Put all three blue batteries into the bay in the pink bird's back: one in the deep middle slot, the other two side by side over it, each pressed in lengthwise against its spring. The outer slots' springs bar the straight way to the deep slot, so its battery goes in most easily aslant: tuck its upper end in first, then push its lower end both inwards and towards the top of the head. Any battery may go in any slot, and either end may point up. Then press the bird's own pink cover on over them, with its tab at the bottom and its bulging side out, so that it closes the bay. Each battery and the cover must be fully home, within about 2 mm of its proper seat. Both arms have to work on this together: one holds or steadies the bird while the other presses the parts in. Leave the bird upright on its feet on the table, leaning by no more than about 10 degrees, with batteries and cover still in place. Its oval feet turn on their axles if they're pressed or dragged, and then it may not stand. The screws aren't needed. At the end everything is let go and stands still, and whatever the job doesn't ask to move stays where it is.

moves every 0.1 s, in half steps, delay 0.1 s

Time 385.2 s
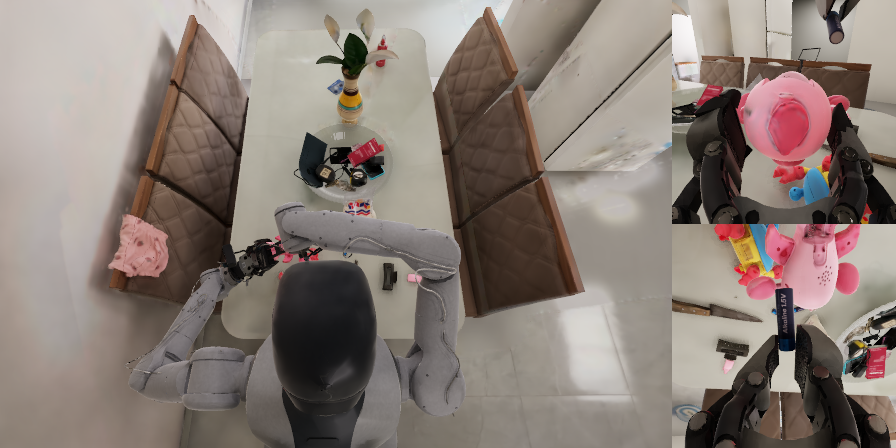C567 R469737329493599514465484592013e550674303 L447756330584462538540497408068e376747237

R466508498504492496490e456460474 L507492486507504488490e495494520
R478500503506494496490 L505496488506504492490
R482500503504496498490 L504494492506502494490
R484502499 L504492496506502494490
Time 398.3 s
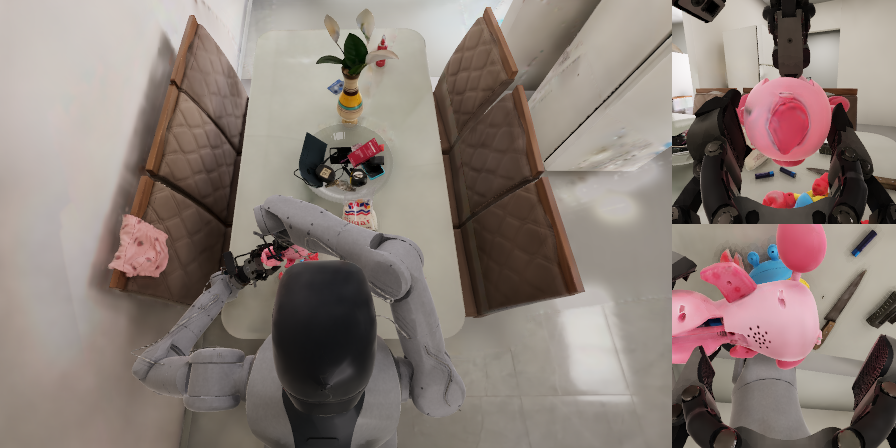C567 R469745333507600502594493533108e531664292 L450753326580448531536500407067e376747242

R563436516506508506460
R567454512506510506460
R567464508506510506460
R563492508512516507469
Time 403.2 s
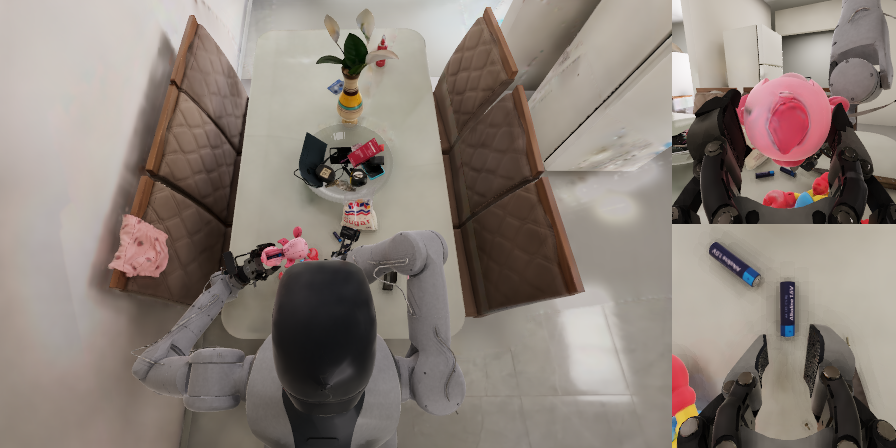C567 R505806344503585552594514470031e546686307 L450753326580448531537500407067e376747242

R501522510
R500514506
R500510502e508514504
R500506500498500500469e508510504
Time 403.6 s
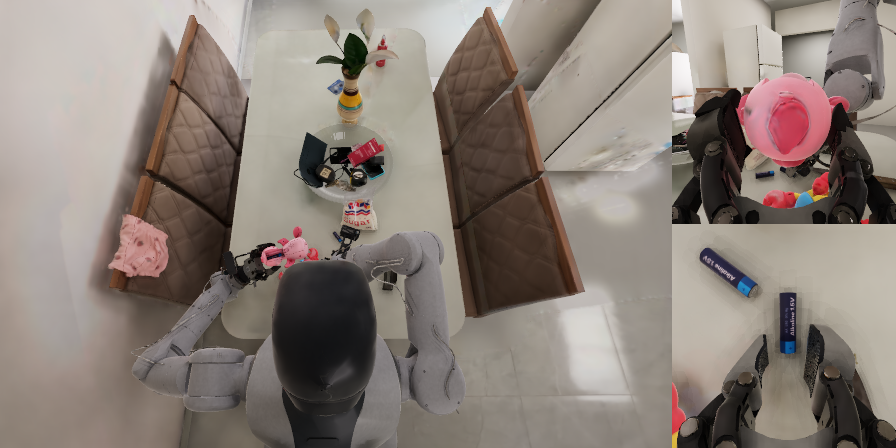C567 R505809347503585553595514471031e546689308 L450753326580448531537500407067e376747242

R502506496498502500469
R500504496498500500483
R500504496498500500488
R500504496498500500488
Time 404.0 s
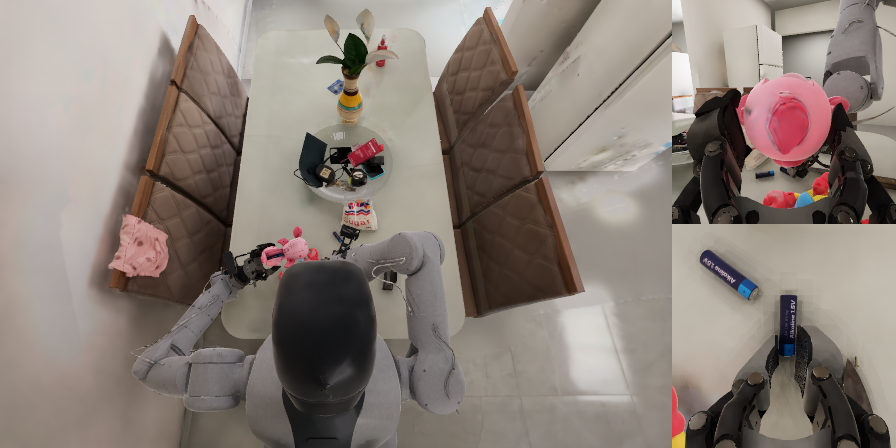C567 R505809347504585552594514471013e546689308 L450753326580448531537500407067e376747242

R500504494498500500488
R499492490
R499480484
R497452476498496500490
R495430474500494500490
R487422483500480498490
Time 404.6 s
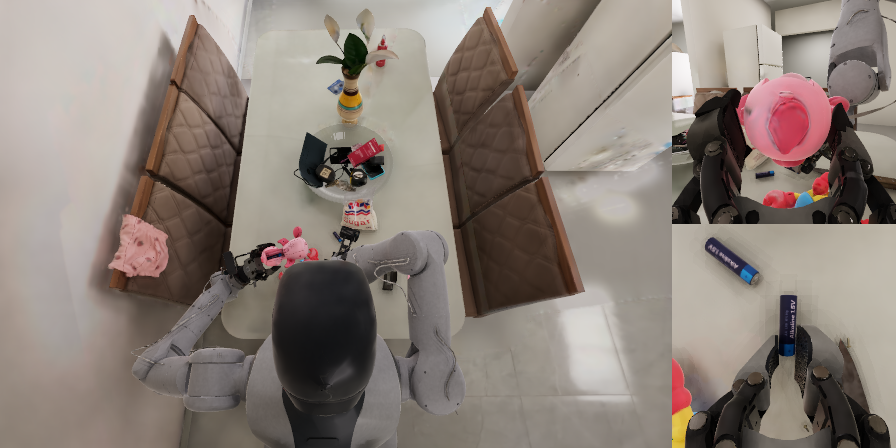C567 R505802342503586551595513472013e548683307 L450753326580448531537500407067e376747242

R481424489498468496490e533440476
R480426495498464494490e535444474
R480428497498464496490
R480426497498462496490
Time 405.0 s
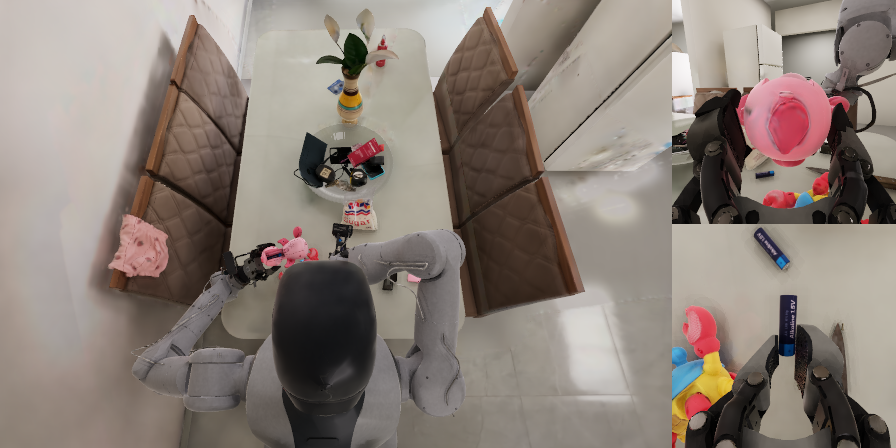C567 R500788340493588548600509498013e553671301 L450753326580448531537500407067e376747242

R480426497498462494490
R480426499498464494490
R480426499498464494490e526456462
R480426499498462494490e526460464
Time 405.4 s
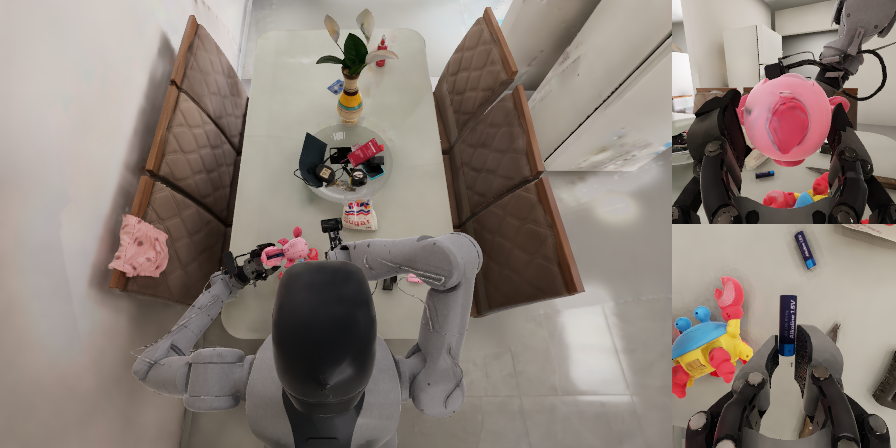C567 R496775338485590541596504526013e557661294 L450753326580448531537500407067e376747242

R478426499498462496490
R478424501500464496490
R478424503500464496490
R478424501500462494490
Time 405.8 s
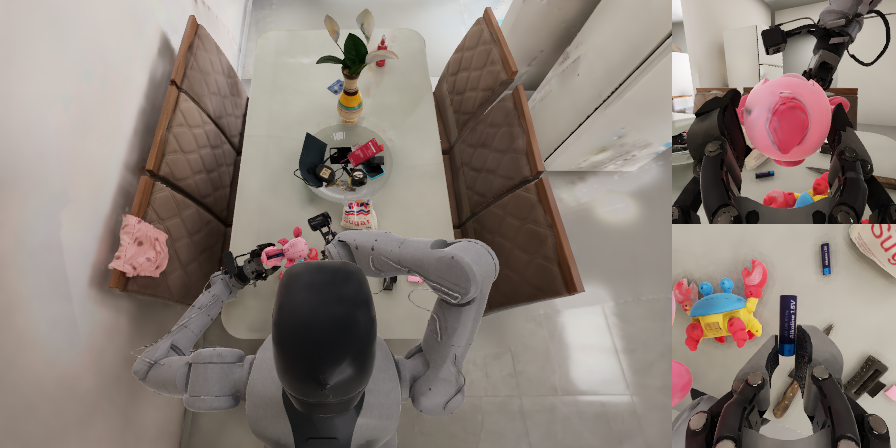C567 R492761336478592533585502552013e560653287 L450753326580448531537500407067e376747242

R480424503500462494490
R478426501500464496490e519490483
R478426501498464496490e522496491
R474426498496462496490
